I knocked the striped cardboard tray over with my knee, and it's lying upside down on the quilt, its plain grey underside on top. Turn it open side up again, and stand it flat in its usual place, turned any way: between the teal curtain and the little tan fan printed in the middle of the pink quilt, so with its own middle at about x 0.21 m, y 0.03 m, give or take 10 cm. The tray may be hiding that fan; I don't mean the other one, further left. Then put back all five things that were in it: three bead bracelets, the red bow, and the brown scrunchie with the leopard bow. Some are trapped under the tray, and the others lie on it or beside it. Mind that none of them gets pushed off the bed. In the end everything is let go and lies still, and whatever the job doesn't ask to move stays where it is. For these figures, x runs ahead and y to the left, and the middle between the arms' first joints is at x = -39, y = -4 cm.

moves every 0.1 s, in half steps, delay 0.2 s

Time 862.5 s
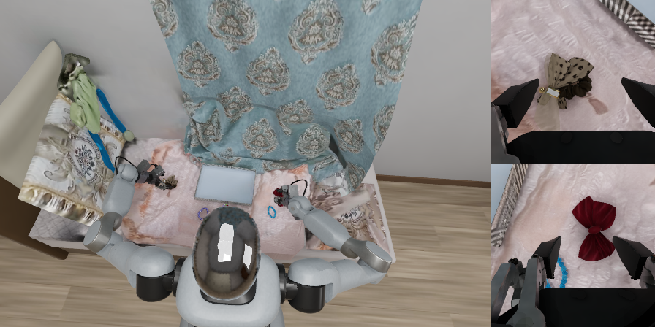C558 R558835406489584553599504515065e619745297 L398836430543585531561498421097e376751319

R524502500497502494500 L483500509501504506500
R519500503 L491500506
R515498504e503488508 L497498505
R511498502e503488508
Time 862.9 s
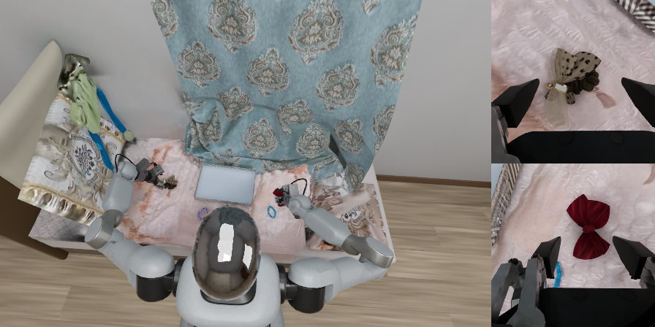C558 R561835406492585552599501515065e620742299 L396836431541586530558500419097e377750321

R511498504
R509500503
R509498503
R509498503
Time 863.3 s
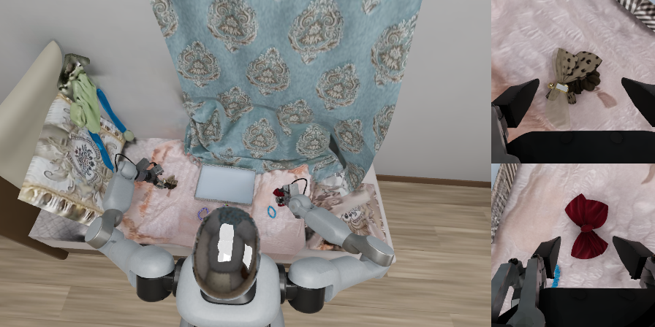C558 R561836406492585552599501515065e620741300 L396837431541586530558500419097e377750321

R509498503
R509498503
R509498503
R507498503
R505500503
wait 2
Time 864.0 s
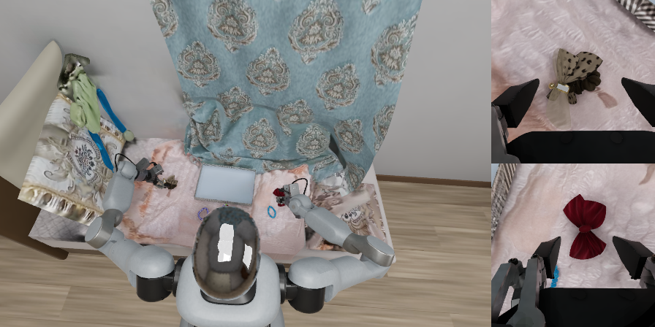C558 R562835406492585552599500514065e620741300 L396836431541586530558501419097e377750321

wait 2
R500528512 L509526507500508500500
R498554523500502500500 L519554515500516500500
R498570525 L525570514498508498500
R500572524 L514568512
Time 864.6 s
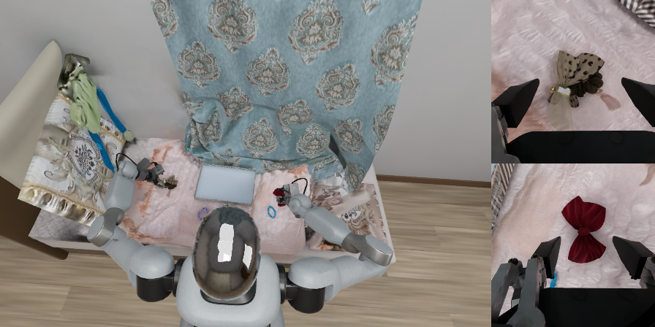C558 R562840409493585553599500514065e618743302 L399841433543586528552501415097e381751325

R505554517 L503550506
R506536509e488500524 L503532504
R505518505e495490521 L497516505
R501510504 L498508502
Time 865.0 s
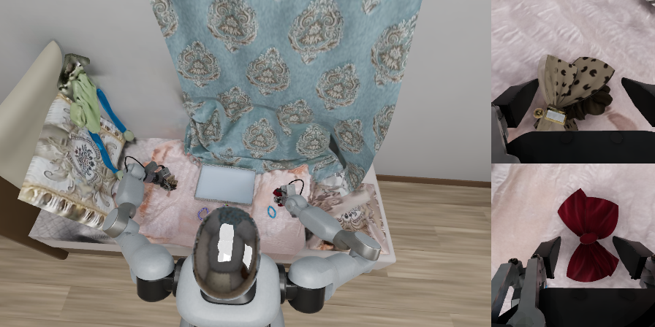C558 R561851413493585552599500513065e614748306 L402852435544586527553500415097e388754332

R498504502500500500460 L498502500500500500460
R498502498500500500460 L498502500500500500460
R497502496498500500460 L498502500500500500460
R497504496498500500464 L500500500500500502460
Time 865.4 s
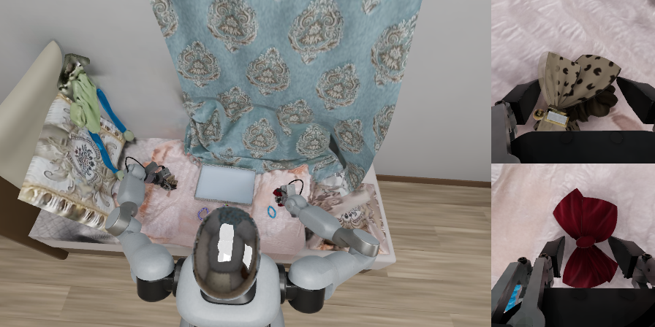C558 R562851414494585553599500513035e613747308 L402853435544586528553500415069e390754333

R497502496500500500476 L500500498500500502460
R497502496500500500479 L500500498500500500460
R497504496498500500480 L499504496498500500460
R497504496498500500481 L498502498
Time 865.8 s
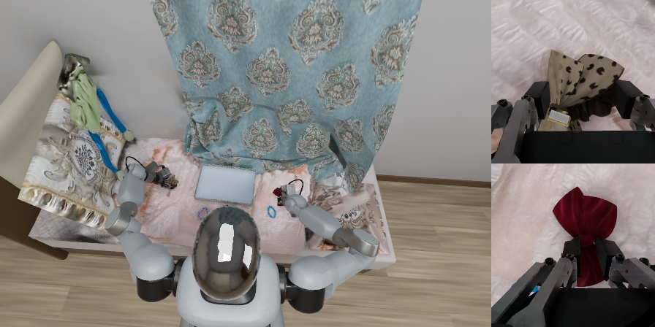C558 R562851414494585553599500512020e613747308 L402852435543586528553501415062e390754333

R497502496500500500481
R497482496 L500480498
R497464496 L500462498
R498424500 L502422502
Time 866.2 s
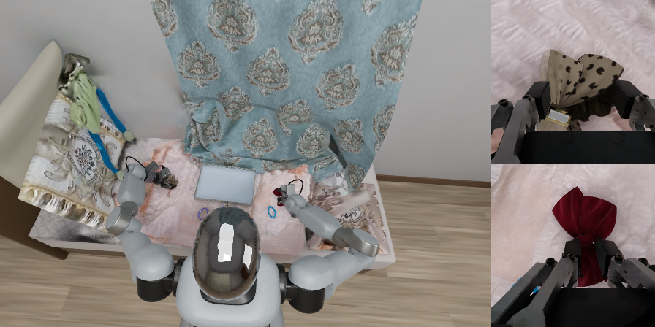C558 R562851413494585552599500512019e614745308 L402852435543586527553500415061e388753332

R496394503 L506396501
R495422507e520464501 L507426505
R490470504e507482505 L511476504
R495502495 L510502496
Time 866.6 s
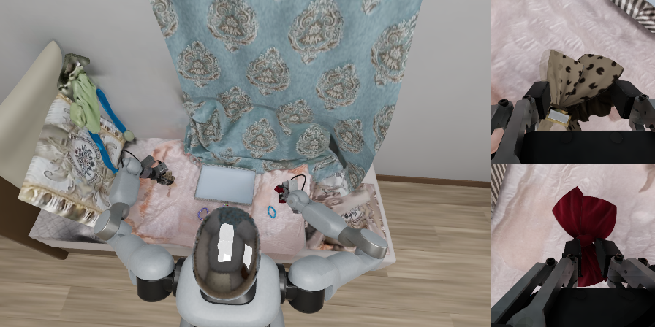C558 R562835414494585553599500512019e618741307 L401836436543586528554501416061e382750328

R499502496 L503502495
L501502496
hold
hold
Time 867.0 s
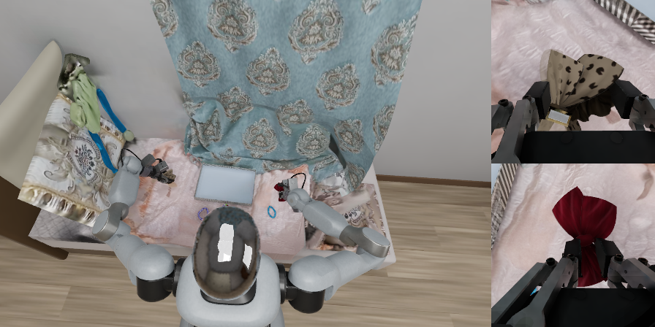C558 R561835414494585552599500512019e618739307 L402836435543586527553500415061e381750328

hold
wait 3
R475500510498494500490 L528500508500494500490
R449500523498490500490 L555498513500488500490
R435496535502488500490 L578496518502490498490
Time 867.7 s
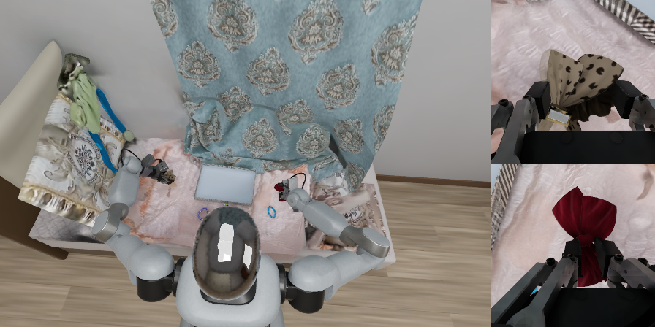C558 R560836414493586551599500514018e617740309 L402836435542586528555500417061e382750327

R440498532502488500490 L578494518502490498490
R444500529500488500490e474490551 L574494518502488500490
R442498532500488500490e473482557 L574494518502488500490
R443496534502488498490 L578494518502488500490
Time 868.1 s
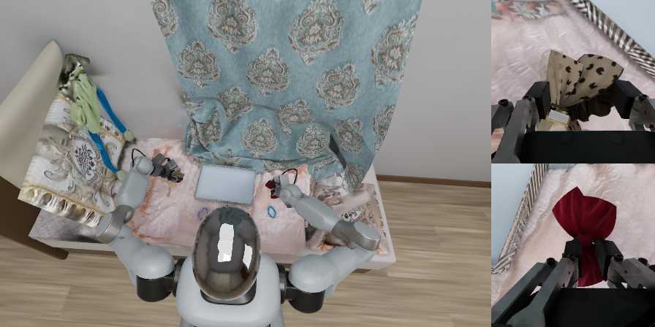C558 R547835419488585551597501522018e612742316 L416836439539586532563500423061e384754326

R442498532502488498490 L574494516502488500490
R442500532500488500490 L574494516502488498490
R445498533500488500490e464482552 L572494519502488498490
R445498533500490498490e464476554 L572494519500488500490
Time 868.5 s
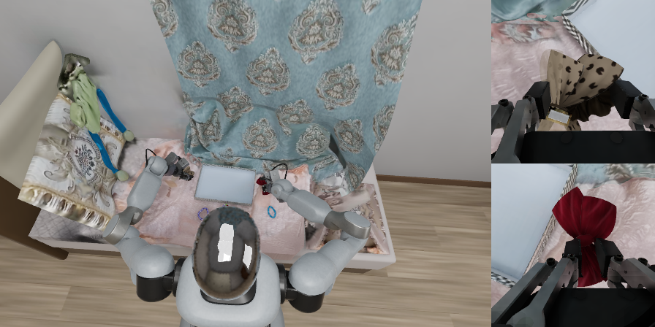C558 R534835425483585550595501531018e605740326 L431836442536586536571500429061e388757328

R445496533502488498490 L572494517500488500490
R442498532502488500490 L564494518501490504490
R447500533500490498490 L559498517501490504490
R445498533500488498490e453476550 L563498516503490504490
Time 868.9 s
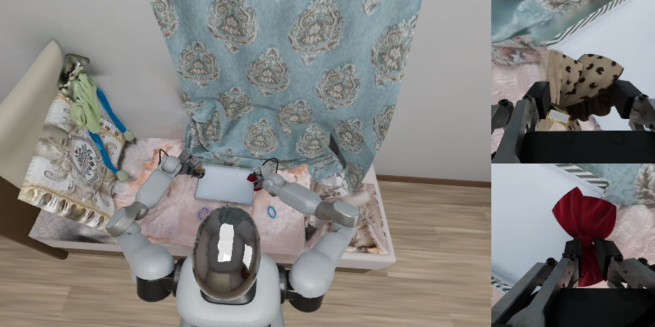C558 R522835431479585548592501539018e597738336 L446835446533586539578499437061e390753333

R443496534502488500490e451468550 L568496517502488502490
R453508534502488498490 L568506517500488502490e537486541
R452522530500488498490 L562518518500488502490e546502533
R473538523502494498490 L534538513500492502490
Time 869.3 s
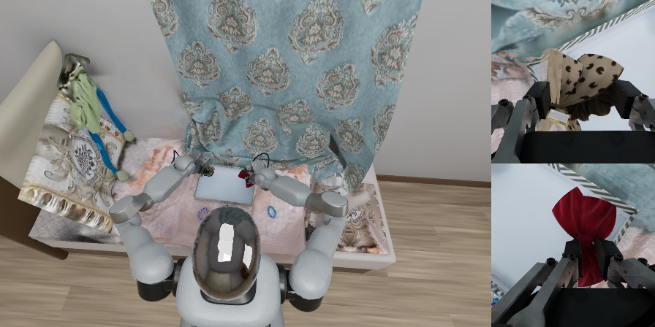C558 R509835437475585546588501547018e588736343 L460836449529586542583499445061e393748341

R492544515 L509546507
R503546504e474500512 L494550503
R500536502e478494514 L496540503e512490514
R503524506 L498530502e509484517
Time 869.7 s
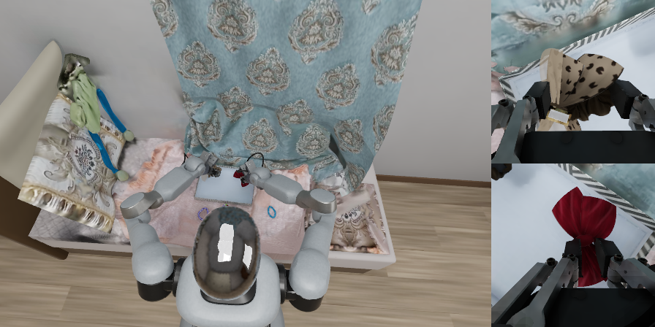C558 R505843439474585546587501549018e581737347 L465843450527586544585500447061e400749345

R505520505 L489520506
R502518502 L493514507
R500516500 L499514504
R500514502 L498516502e506488511
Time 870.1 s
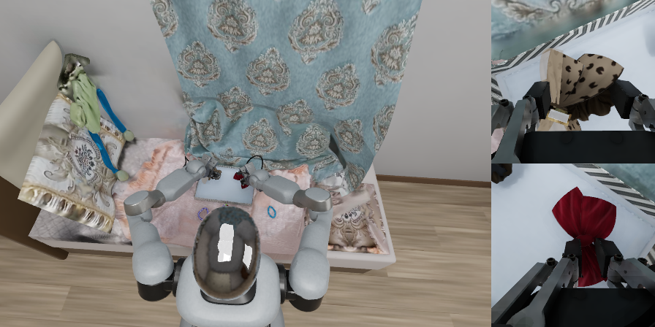C558 R505847440474585546587500549018e578737348 L465848450527586544585500447061e402748347

R500514502e487496508 L498518500e506486513
R500514502e487494508 L493512505
R500508502500498500540 L493508505502500502524
R502506500500500500540 L494508501500500502524
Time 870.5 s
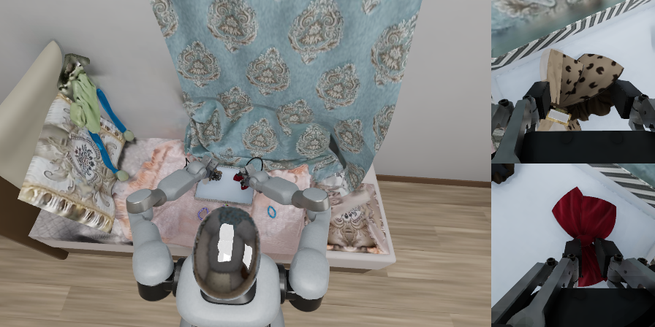C558 R505850440474585546587500549018e576738348 L466851450528586544585499447061e403747348

R504506499500500498535 L494508499500500502521
R508506499500500498516 L498502500500500500507e501490506
R506504499 Le501490508
R508504501 L495498505
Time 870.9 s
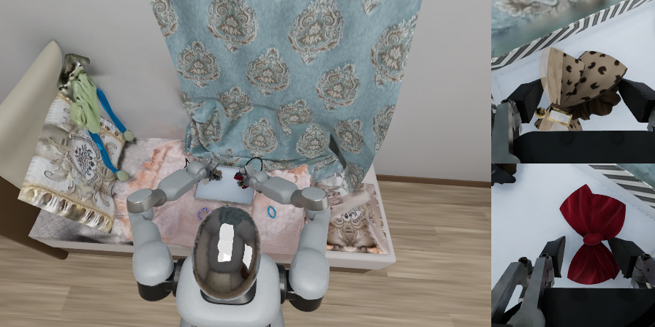C558 R504850440473585546587501550056e576737349 L466852450528586543585499447084e403747349

R508504501 L495498505
R508504501 L495498505
R508504501 L497498505
R508504501 L497498505
R506504501 L497498505
R506504501 L497498505
R506504499 L497498505
R506504499 L497498505
R506504499 L499498504
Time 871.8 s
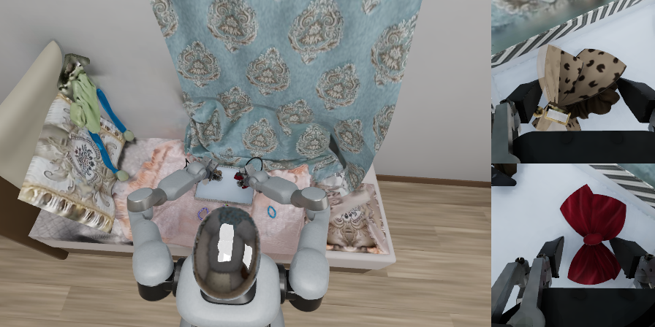C558 R504850440473585546587501550057e576737349 L465852450527586543585500447084e403746349

R506504499
R506504499
R506504499
R506504499
